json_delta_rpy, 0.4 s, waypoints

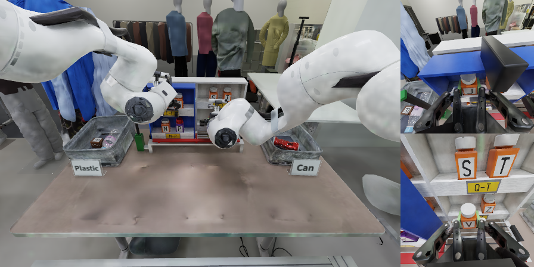R 697 -68 138, 94 2 -35, 2 -100 0, 39. L 669 161 247, 94 1 -34, 2 -100 0, 39. Camera -58 15 561, 83 -3 -55, -2 -100 2

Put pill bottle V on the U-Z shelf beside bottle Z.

{"right": {"position": {"x": 40.9, "y": 0.2, "z": -2.2}, "grip": 0.01}, "left": {"position": {"x": -3.2, "y": -0.2, "z": -0.8}, "rotation": {"roll": -0.1, "pitch": 0.0, "yaw": 0.1}, "grip": 0.64}}
